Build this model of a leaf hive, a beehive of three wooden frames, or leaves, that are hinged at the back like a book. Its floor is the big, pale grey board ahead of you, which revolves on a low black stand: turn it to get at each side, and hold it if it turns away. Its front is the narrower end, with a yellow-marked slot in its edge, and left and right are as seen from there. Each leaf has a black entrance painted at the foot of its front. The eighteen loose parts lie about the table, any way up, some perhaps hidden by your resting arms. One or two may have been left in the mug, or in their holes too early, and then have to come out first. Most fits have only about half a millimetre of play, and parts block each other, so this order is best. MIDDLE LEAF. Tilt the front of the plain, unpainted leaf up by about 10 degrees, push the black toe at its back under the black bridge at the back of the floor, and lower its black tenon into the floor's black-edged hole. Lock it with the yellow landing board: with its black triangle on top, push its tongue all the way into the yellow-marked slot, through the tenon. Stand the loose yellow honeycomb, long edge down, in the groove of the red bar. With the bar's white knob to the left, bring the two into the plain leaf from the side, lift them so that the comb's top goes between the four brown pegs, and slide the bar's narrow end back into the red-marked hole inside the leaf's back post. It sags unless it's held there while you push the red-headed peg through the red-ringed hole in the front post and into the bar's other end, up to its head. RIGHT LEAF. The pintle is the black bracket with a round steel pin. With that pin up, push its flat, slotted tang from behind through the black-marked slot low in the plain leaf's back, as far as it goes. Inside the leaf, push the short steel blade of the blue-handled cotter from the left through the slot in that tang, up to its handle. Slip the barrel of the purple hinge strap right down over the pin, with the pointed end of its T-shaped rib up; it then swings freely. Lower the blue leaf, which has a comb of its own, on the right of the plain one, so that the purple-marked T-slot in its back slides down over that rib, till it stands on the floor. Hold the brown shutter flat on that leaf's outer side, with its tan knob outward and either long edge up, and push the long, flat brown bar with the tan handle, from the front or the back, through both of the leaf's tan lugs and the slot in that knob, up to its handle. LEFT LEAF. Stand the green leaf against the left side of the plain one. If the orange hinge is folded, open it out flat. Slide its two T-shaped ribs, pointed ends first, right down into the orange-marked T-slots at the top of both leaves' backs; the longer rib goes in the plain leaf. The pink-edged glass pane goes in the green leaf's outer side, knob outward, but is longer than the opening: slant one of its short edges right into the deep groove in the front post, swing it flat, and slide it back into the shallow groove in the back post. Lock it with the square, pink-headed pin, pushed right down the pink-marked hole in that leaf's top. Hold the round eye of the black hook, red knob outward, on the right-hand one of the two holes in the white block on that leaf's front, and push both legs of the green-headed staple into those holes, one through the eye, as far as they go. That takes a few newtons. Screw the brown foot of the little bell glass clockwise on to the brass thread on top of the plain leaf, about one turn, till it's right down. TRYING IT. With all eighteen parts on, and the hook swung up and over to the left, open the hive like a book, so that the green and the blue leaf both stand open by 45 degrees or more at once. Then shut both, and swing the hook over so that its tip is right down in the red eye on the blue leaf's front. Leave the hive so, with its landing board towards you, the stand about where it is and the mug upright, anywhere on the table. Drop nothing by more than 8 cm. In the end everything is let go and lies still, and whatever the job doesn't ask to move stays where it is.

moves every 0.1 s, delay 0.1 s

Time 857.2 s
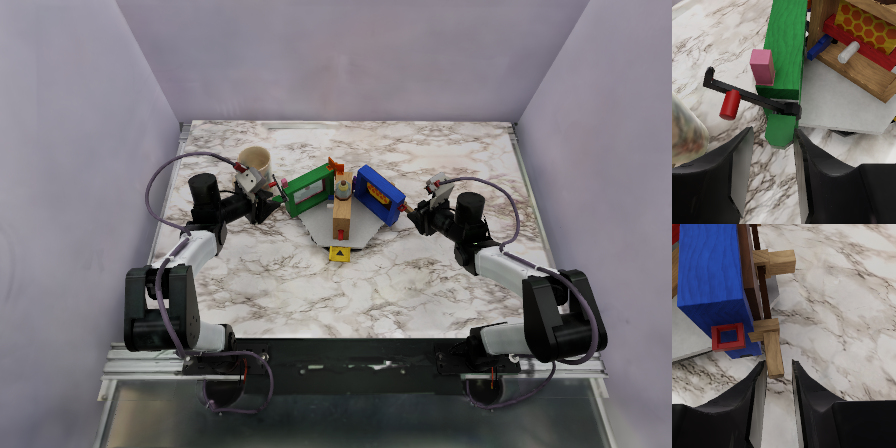C560 R552713383442536573579500562021 L463703384575525562563504422032

R496495513502480500500 L501505499497512499500
R497497510501485501500 L501506497496509499500
R496498508501486500500 L503506493496507499500
R495498508501488500500 L504506491496505499500
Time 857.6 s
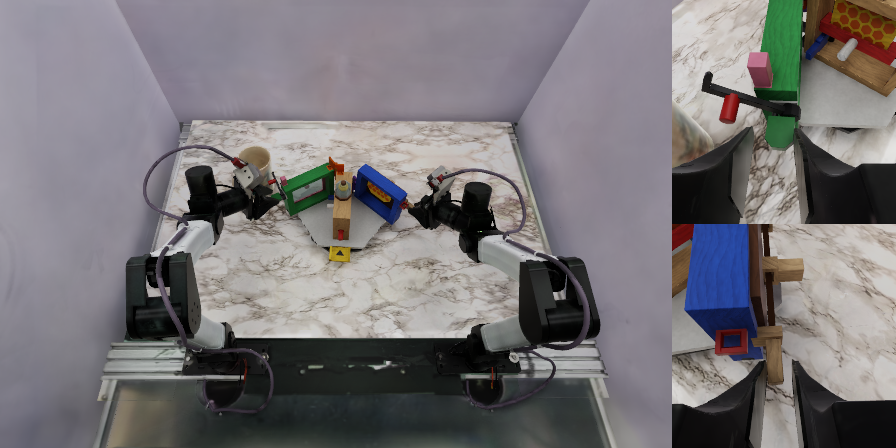C560 R552713386434535566570500571021 L462703386579526556557505418032

R497498510500488500500 L504506491496504498500
R498498511500489501500 L504506492495504498500
R499498511500489501500 L503506492495503498500
R499498510500489501500 L503506493496503498500
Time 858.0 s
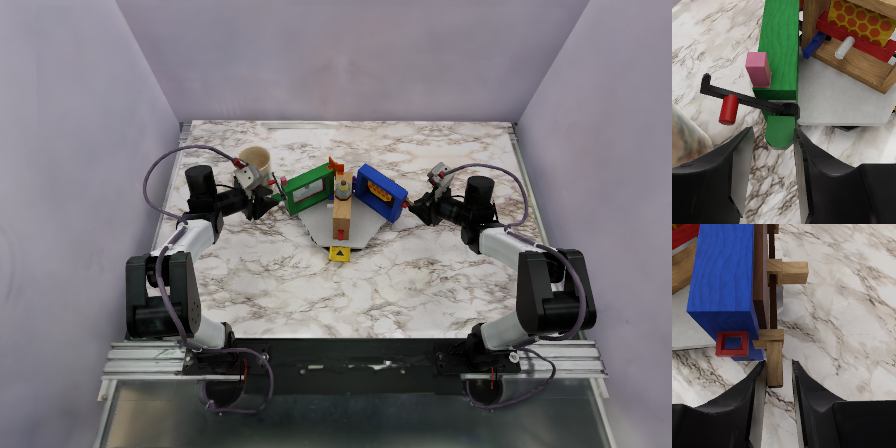C560 R553712389429535561565500576021 L462704386580526555556504417032

R498499508500491500500 L502504494497502499500
R497499505500493500500 L502502496
R497499503500494501500 L501502498
R497499503500495501500
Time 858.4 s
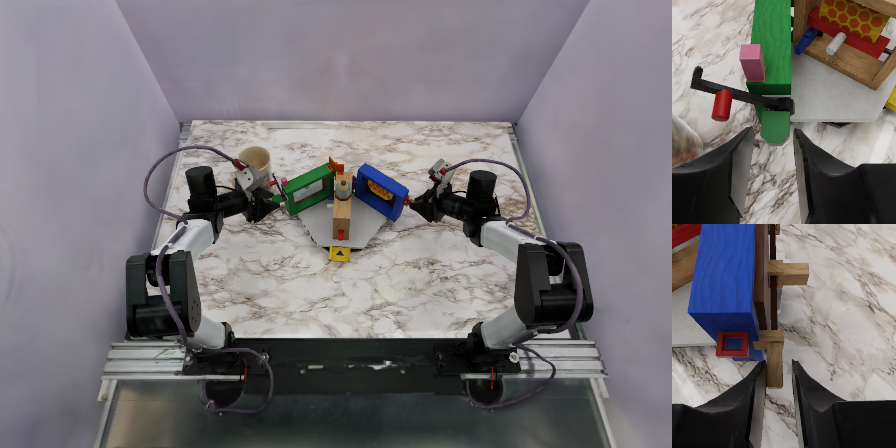C560 R553712390427535558562499579021 L463705384581527553554501416032

R497499503500496501500
R496499503500496501500
R497499503500497501500
R498499502
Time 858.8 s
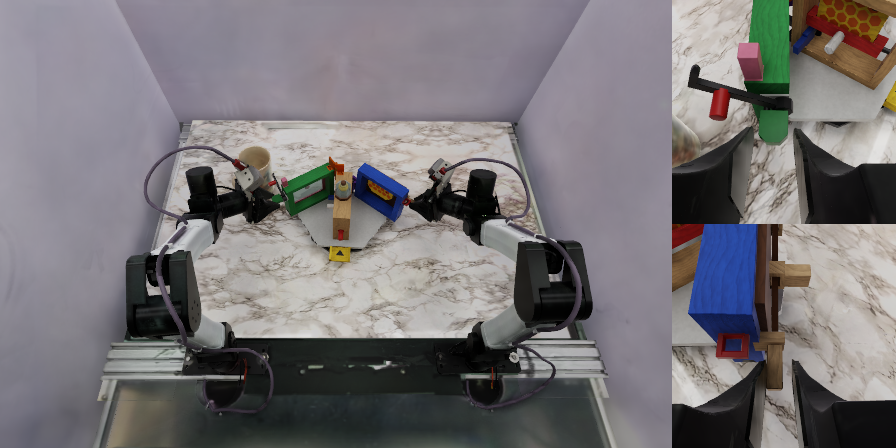C560 R553712390425535556560500580021 L463705384581527552554501416032

hold
hold
hold
hold
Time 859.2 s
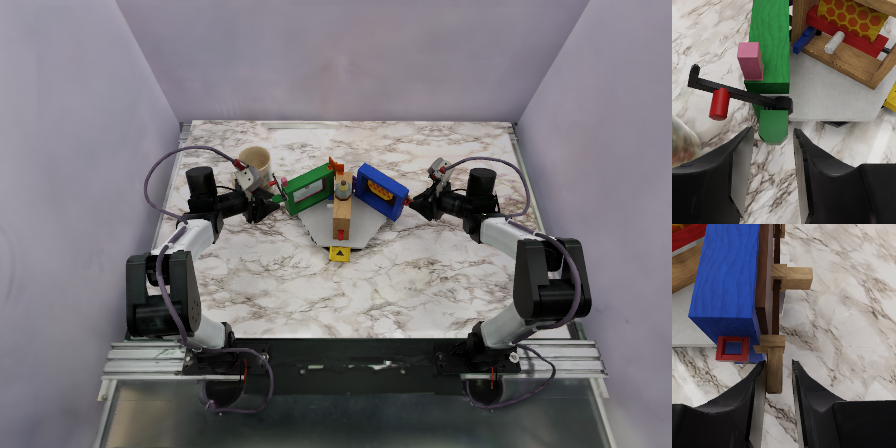C560 R552712391424535555559500581021 L463705384581527552554501416032

hold
R495500491500507501500 L502499497500497500500
R491500481500514501500 L504499494500495500500
R487500473500521501500 L505499491501492500500
R483496469501524501500 L506500488500490500500
R484493475501527502500 L508498487501489500500
